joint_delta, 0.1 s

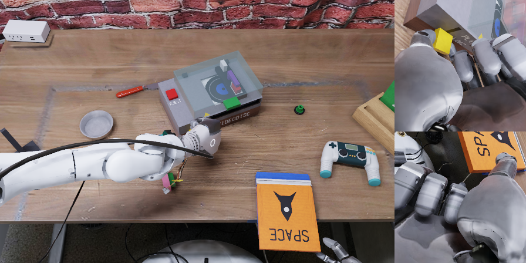R joints -111 -11 37 -132 77 -61 -12, 237 -289 23, 63 76 -15, 17 5 98, 69, tips -68 -126 235, -67 -209 236, -28 -144 134, -8 -148 132, 10 -153 129. L joints -5 46 99 -111 92 -4 -23, 551 26 51, 77 34 -54, 41 -91 0, 24, tips -66 149 218, -66 183 219, -32 146 134, -10 144 129, 6 152 117. Camera 40 13 880, 53 1 -85, 1 -100 0

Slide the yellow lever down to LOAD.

R500501498498498501500499 L500500500500500500500491t500500500i500500500
